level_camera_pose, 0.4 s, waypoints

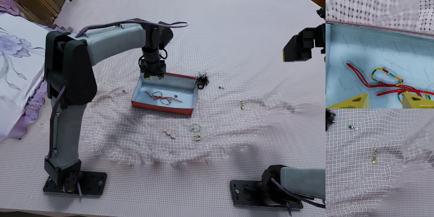R 370 234 324, 4 86 50, 100 -1 -6, 94. L -47 443 494, 1 96 27, 100 0 -2, 27. Camera 548, -2 81 59, 100 3 0
R593558331504586550600499494094 L488611373501596527600500498027

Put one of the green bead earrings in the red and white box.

L461603375497600506594501534028
